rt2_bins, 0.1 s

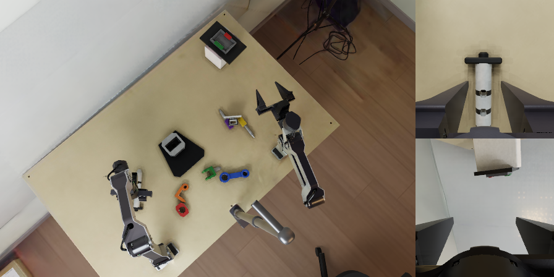R 229 -420 170, 96 -28 -1, 28 95 12, 88. L 260 288 37, -21 19 -96, 69 72 -1, 48. Camera 44 72 1495, 14 -13 -98, -66 -75 0

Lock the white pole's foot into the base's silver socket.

0 128 128 128 128 128 128 0 127 128 126 128 128 128 116
